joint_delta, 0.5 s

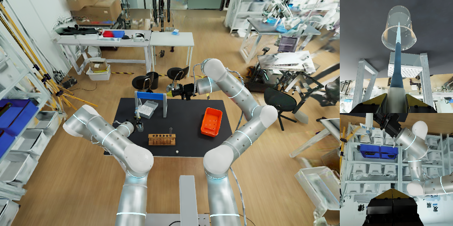R joints -104 52 47 106 151 145 58, 655 53 560, -9 97 -24, -100 -9 0, 0. L joints 107 57 65 109 58 139 104, 738 317 188, 84 -22 -50, 26 97 1, 22. Camera -80 48 1269, 63 -1 -77, 1 -100 2

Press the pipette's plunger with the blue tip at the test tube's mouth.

R500500502500501500500500 L607570417547545436439478
